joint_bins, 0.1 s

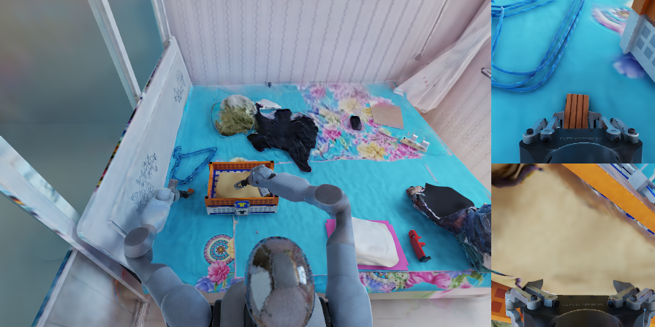R joints 37 81 -90 60 -60 27 -10, 733 77 138, 52 37 -77, -57 82 1, 103. L joints -11 -46 62 -42 -76 25 20, 750 408 17, 62 -20 -76, -30 -95 0, 36. Camera -120 66 1236, 67 -1 -74, -2 -100 0

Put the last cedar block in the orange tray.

131 126 129 131 129 130 127 255 126 130 128 124 128 131 127 0
